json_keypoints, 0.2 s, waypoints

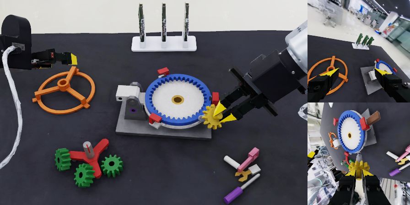R 532 -129 176, -4 68 -73, -41 -68 -61, 14. L 708 240 193, 55 -53 -65, -36 -85 39, 85. Camera 128 17 686, 66 0 -75, -4 -100 -3
{"right": {"points": [537.1, -210.9, 263.7, 538.7, -117.3, 186.7, 524.9, -140.1, 166.1]}, "left": {"points": [642.3, 303.9, 270.5, 689.1, 195.8, 213.3, 727.0, 284.4, 172.7]}}

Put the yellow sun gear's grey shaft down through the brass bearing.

{"right": {"points": [612.2, -172.6, 295.8, 599.4, -92.5, 206.8, 587.4, -106.2, 198.4]}}
